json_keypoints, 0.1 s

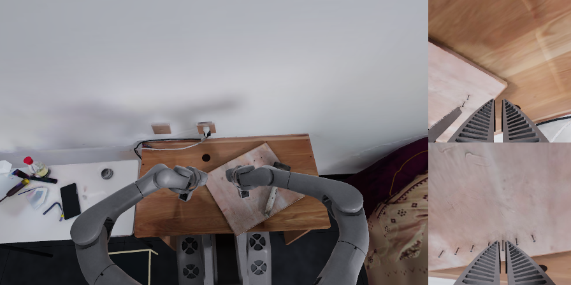R 577 -60 41, 43 8 -90, -20 98 -1, 10. L 552 86 94, 39 -21 -90, 48 88 0, 11. Camera 80 50 1302, 47 -2 -88, -6 -100 -1
{"right": {"points": [526.0, -69.3, 149.5, 580.3, -74.5, 41.6, 574.5, -45.1, 41.4]}, "left": {"points": [505.6, 111.4, 202.0, 559.6, 99.7, 94.3, 544.5, 72.0, 94.3]}}

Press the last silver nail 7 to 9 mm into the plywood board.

{"right": {"points": [526.2, -68.5, 151.3, 580.8, -74.4, 43.4, 574.5, -43.1, 43.2]}, "left": {"points": [505.5, 111.1, 201.9, 559.5, 99.6, 94.2, 544.3, 71.7, 94.3]}}
